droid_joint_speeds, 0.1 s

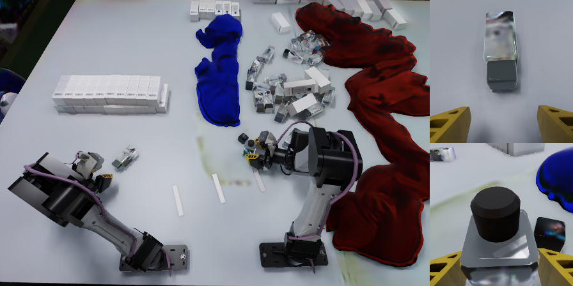R joints -10 116 37 32 -67 -43, 356 -113 37, 41 87 -28, 90 -43 -3, 54. L joints 58 113 65 -49 51 101, 274 404 50, 61 -48 -63, -63 -77 -2, 54. Camera -109 31 867, 52 -1 -86, -2 -100 0

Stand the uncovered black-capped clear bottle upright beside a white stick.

[-0.01, 0.00, 0.02, -0.05, -0.01, -0.03, 0.43, 0.06, 0.09, 0.10, -0.10, -0.03, 0.09, 0.42]
